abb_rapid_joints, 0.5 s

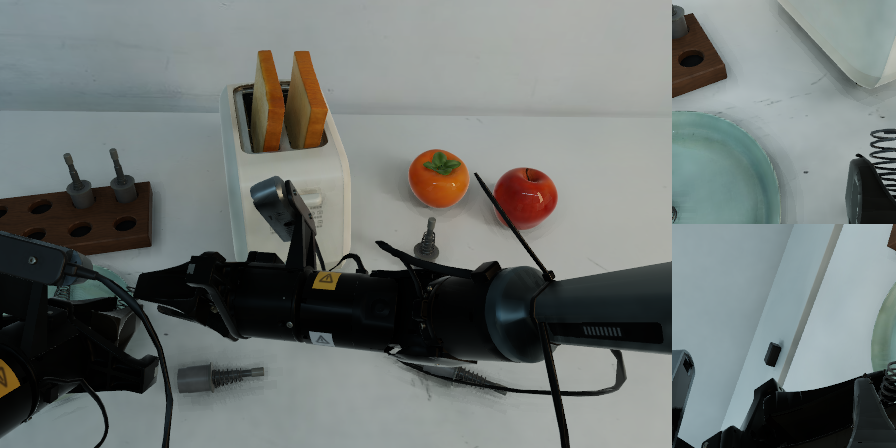R joints 42 120 -70 -47 -46 94, 326 163 144, 24 96 -17, 37 -25 -89, 29. L joints -16 70 -21 0 -15 -2, 314 200 128, 82 -25 -51, -29 -96 -1, 17. Camera 19 29 507, 73 -2 -68, -1 -100 2
T_ROB_R: MoveAbsJ [42.0,119.7,-70.0,-47.4,-46.0,93.9], vmax, fine, tool0;
T_ROB_R: g_MoveTo 29.2;
T_ROB_L: MoveAbsJ [-16.1,69.6,-21.2,0.2,-14.9,-1.8], vmax, fine, tool0;
T_ROB_L: g_MoveTo 17.2;

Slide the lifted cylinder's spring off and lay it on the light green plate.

T_ROB_R: MoveAbsJ [38.9,115.6,-65.1,-49.7,-48.2,89.1], vmax, fine, tool0;
T_ROB_R: g_MoveTo 29.6;
T_ROB_L: MoveAbsJ [-6.1,81.0,-26.9,-2.7,-8.8,0.3], vmax, fine, tool0;
T_ROB_L: g_MoveTo 2.5;
